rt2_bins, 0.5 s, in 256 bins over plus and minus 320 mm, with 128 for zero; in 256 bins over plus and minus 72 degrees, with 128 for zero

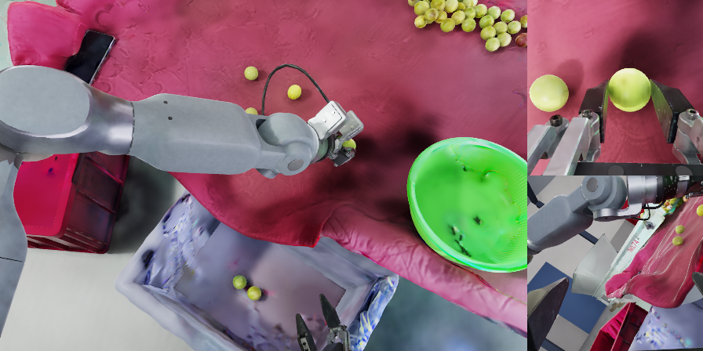R 288 -107 449, 72 67 17, 49 -32 -81, 101. L 648 -80 336, 51 -35 -78, -57 -82 0, 34. Camera 238 -53 1166, 31 14 -94, 37 -93 -1

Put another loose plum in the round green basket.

0 128 128 128 128 128 128 0 105 133 145 111 131 122 184
